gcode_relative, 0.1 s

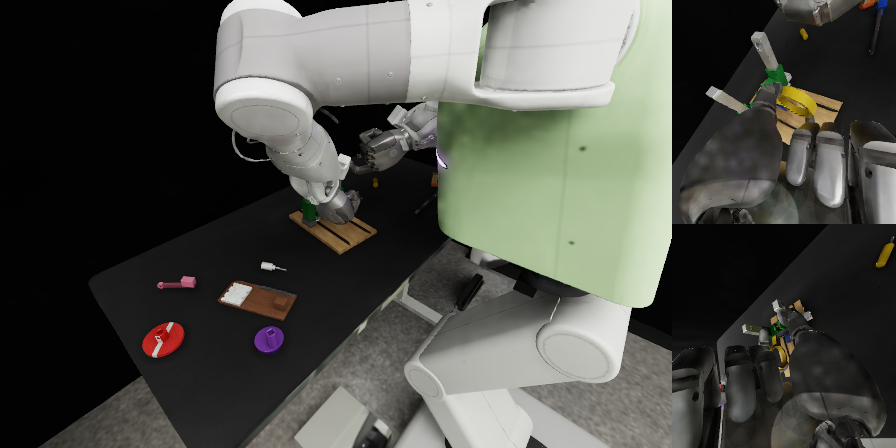R 421 -50 212, 95 -3 -32, -1 -100 8, 28, tips -46 -78 197, -43 -113 197, -24 -79 96, -4 -83 91, 16 -88 80. L 397 33 123, 29 -91 -30, -58 8 -81, 61, tips -51 61 200, -51 135 200, -25 76 99, -5 79 94, 14 82 85. Camera -67 610 564, 53 -62 -57, -76 -65 0

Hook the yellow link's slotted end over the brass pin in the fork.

T1 G91 G1 X0.0 Y0.0 Z0.0 A0.0 B0.0 C0.0 S30.2
T2 G91 G1 X1.0 Y-2.1 Z-0.3 A-0.5 B0.3 C0.3 S17.0
